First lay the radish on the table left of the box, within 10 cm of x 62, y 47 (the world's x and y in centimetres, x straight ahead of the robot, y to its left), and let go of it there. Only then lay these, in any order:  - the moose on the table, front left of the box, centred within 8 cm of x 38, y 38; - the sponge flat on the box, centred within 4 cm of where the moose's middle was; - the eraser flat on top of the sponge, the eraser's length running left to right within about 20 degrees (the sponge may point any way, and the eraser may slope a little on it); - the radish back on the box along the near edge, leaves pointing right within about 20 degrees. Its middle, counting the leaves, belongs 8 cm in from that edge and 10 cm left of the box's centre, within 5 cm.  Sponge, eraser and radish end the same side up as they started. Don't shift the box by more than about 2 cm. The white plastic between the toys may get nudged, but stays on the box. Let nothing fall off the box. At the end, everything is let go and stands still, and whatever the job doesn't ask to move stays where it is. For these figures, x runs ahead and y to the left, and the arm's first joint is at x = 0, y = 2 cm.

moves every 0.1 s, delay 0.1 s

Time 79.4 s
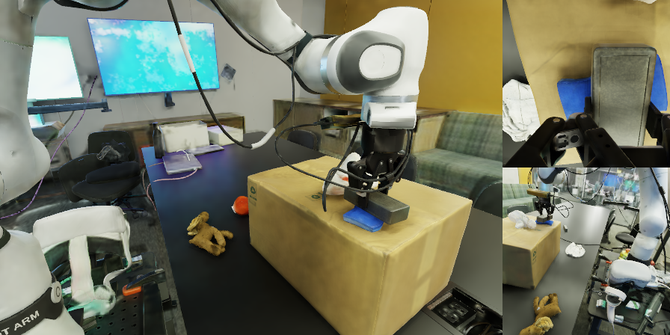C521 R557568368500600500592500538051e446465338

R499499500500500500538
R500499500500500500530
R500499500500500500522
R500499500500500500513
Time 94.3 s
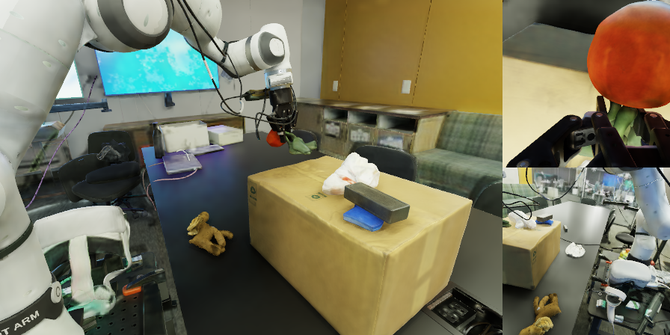C521 R524554456513599488575498567028e438475372

R492497456502510504490
R491499452502511504490
R489499461502508503490
R484502460502508503490
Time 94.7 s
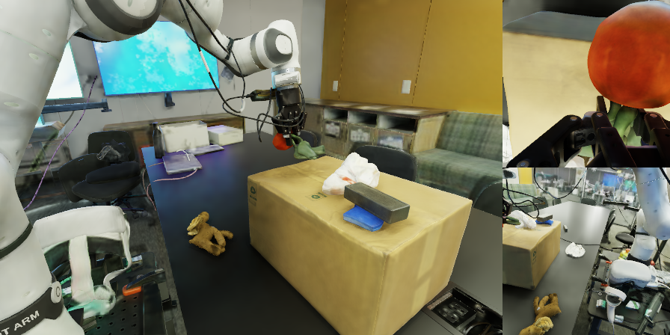C521 R527554445511599487580499560028e437471367

R479505459503508502490
R475508454503509502490
R476505462503507502490
R473509465502505503490
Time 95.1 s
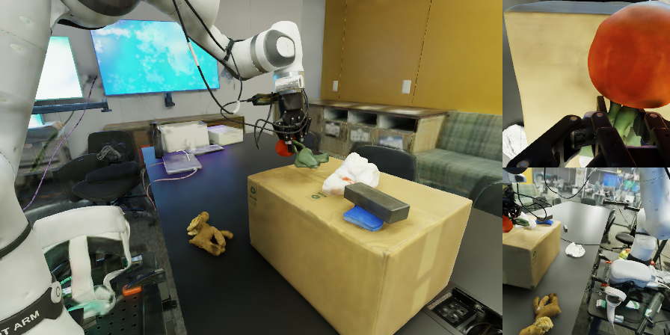C521 R527557433509599486586499551028e434466362

R470512470503504503490
R470514474503503502490
R471514476503503502490
R474510479503502502490
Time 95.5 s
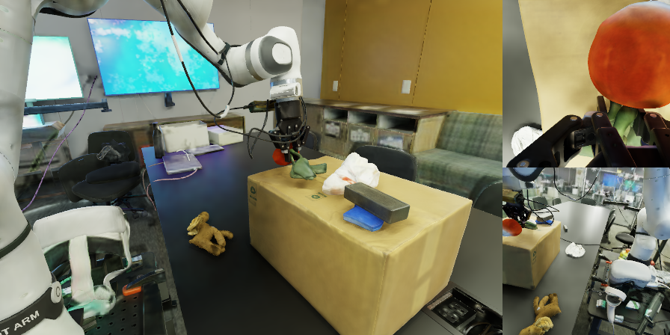C521 R523562425508599485588500548028e431462358

R478505483503502502490
R482503488503501502490
R485503491503501502490
R487504494503501501490
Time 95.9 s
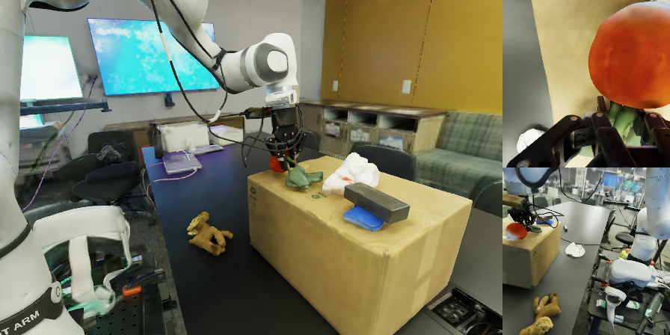C521 R520566422508599485588500547027e429460356

R489503495
R489503495
R490503495
R491504495
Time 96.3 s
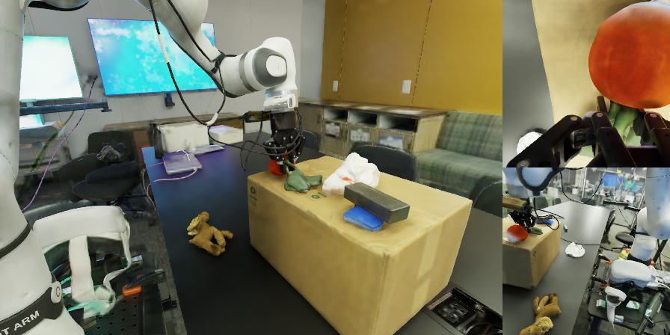C521 R519568421508599486589499546027e429460356

R491502495
R491501496
R491501496
R491501495
R491501495
R491501495
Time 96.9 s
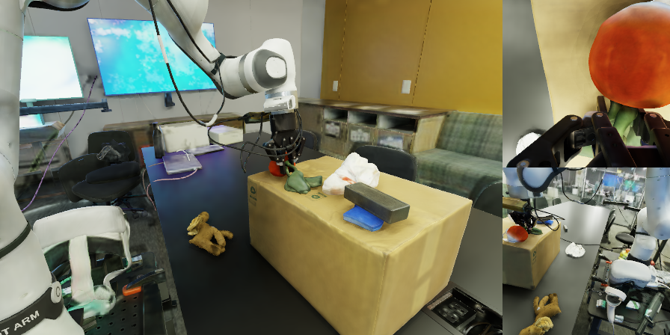C521 R519569421508599486589499546027e429460356

R491501495
R491501496
R492501497
R494502499
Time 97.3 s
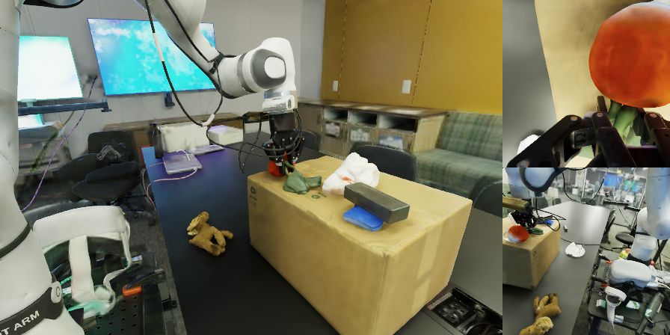C521 R518569420508599488589498545027e428459355

R496502500
R498502501
R499502501
R499501501
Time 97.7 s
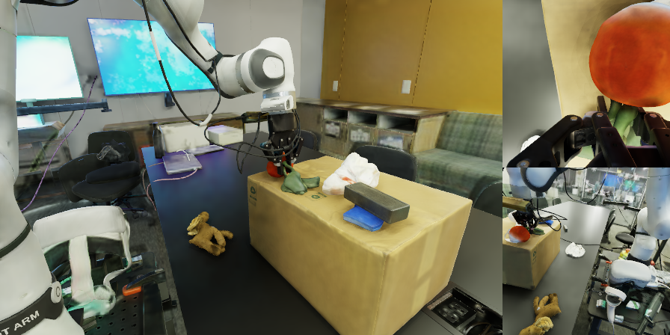C521 R517569420507599488589499545027e427459355

hold
R500501501499499501537
R500501501499499501537
R500501501499499501536
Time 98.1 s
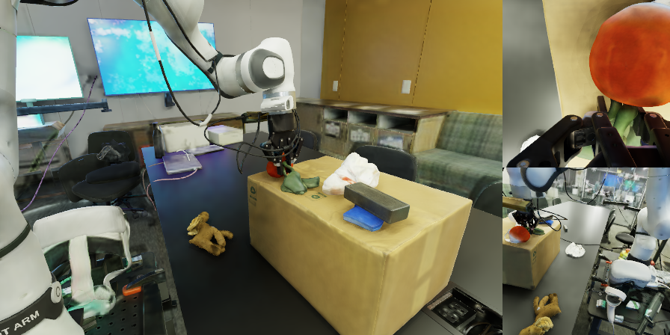C521 R517569420507599488589499546027e427459355

R502499502500499500528
R504497503500499500520
R505496503500500500511
R505496503
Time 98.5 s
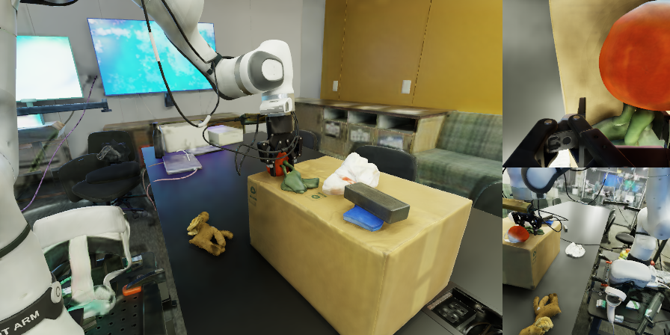C521 R516570419506599488589500546062e427459355

R505496503
R504497502
R503499502
R502500501
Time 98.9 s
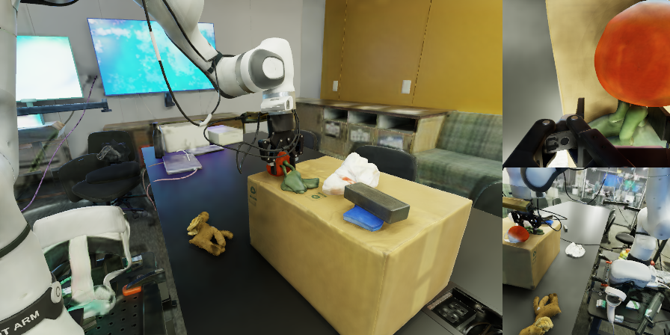C521 R517569420506599488589500546064e427459355

hold
hold
hold
R498480502
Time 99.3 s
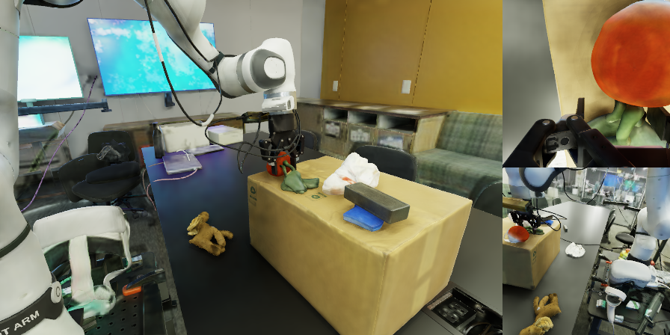C521 R517569420506599488589500546064e428459355

R497460504
R496442507500500499525
R493431507501499499525
R493448504501499499522
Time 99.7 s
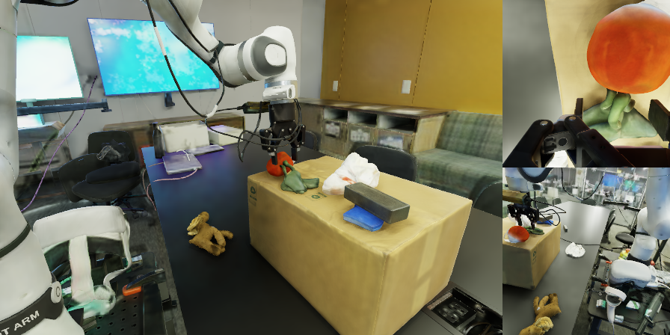C521 R518562421505599487589501546067e427459355

R493469501500500499513
R495489499
R496500498
R497502498
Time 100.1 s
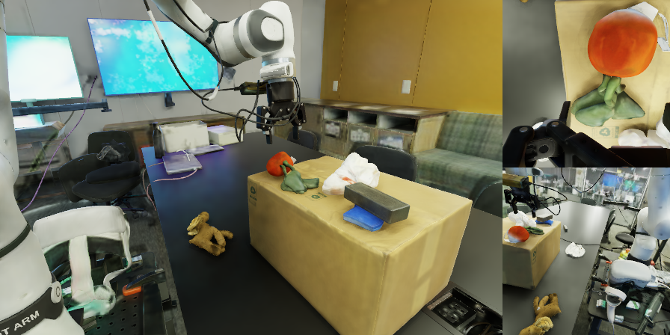C521 R516549423506599488589500546089e424457353

R497501499
R497501499
R498501499
R498501498
R499501498
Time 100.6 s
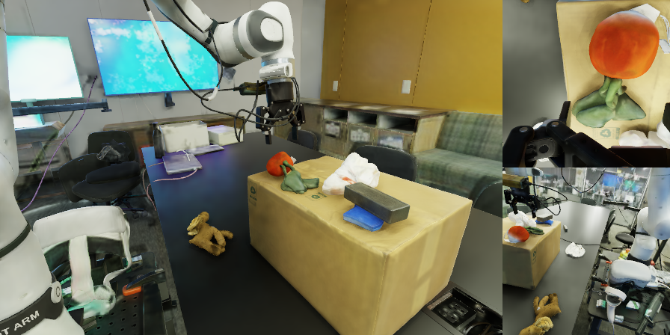C521 R516549423506599488588501547089e424457353

R500500497
R500499498
R501498499
R500498499
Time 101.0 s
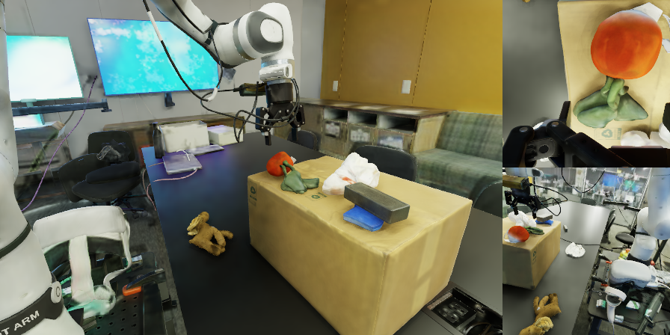C521 R516550423506599487589501546089e424457353

R500498499
hold
hold
hold
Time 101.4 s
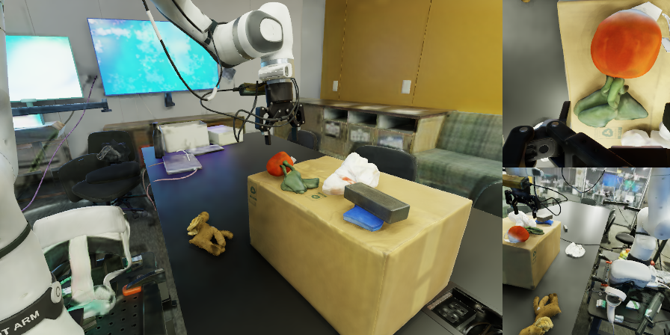C521 R516549422506599487589501546089e423457353

hold
hold
hold
hold
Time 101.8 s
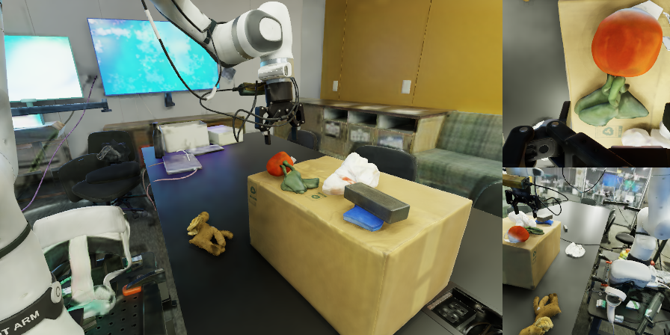C521 R515549422506599487589500546089e423456352

hold
hold
hold
hold
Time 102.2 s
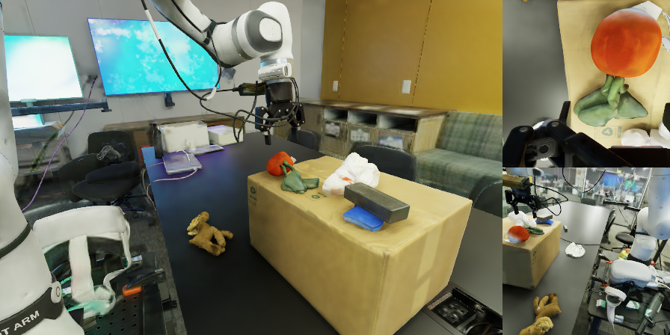C521 R516549422507599487589500546089e423456352

hold
hold
hold
hold
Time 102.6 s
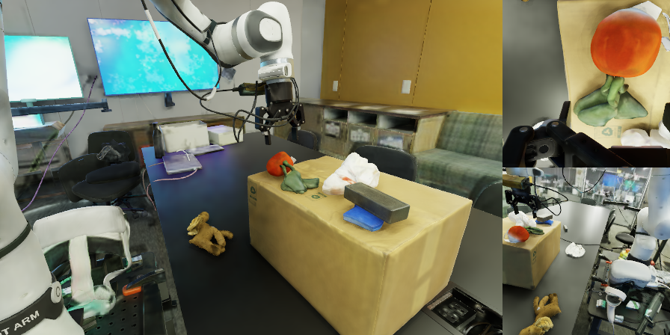C521 R516549422507599487589500546089e423456352

hold
hold
hold
hold
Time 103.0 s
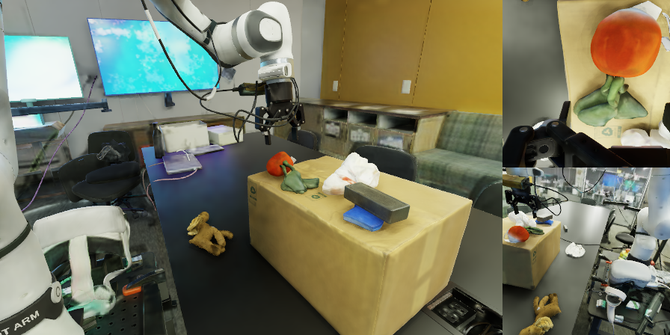C521 R516549422507599487589500546089e423456352

done
